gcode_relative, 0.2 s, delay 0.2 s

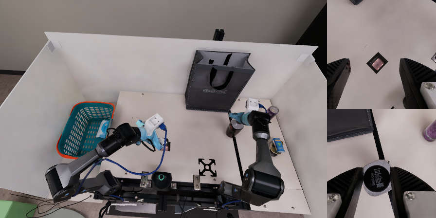R 348 -369 330, 51 -13 -85, -23 -97 0, 38. L 205 62 378, 41 -46 -79, -74 -67 0, 69. Camera -152 38 1113, 56 2 -83, 6 -100 2

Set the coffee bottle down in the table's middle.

T1 G91 G1 X-13.5 Y45.9 Z0.1 A0.0 B0.0 C8.1 S0.0
